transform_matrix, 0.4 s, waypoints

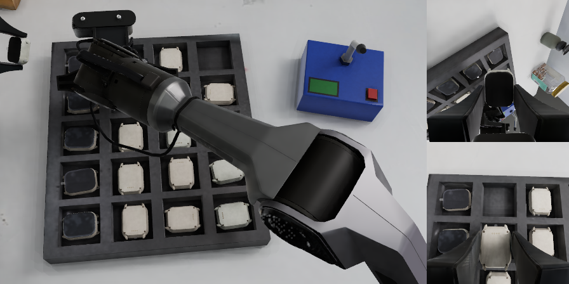R 387 105 80, 50 7 -86, 10 -99 -2, 37. L 386 246 157, 39 -51 -77, 84 -16 53, 37. Camera -10 0 724, 41 -5 -91, -1 -100 5
right matrix: 0.861 0.102 0.498 0.387 0.078 -0.995 0.069 0.105 0.503 -0.020 -0.864 0.080; gripper: 0.037
left matrix: 0.390 0.836 0.387 0.386 0.846 -0.159 -0.509 0.246 -0.364 0.525 -0.769 0.157; gripper: 0.037

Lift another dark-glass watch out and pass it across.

right matrix: 0.860 0.087 0.503 0.389 0.067 -0.996 0.057 0.101 0.506 -0.015 -0.862 0.081; gripper: 0.026
left matrix: 0.393 0.833 0.390 0.386 0.843 -0.157 -0.514 0.246 -0.367 0.531 -0.764 0.159; gripper: 0.026
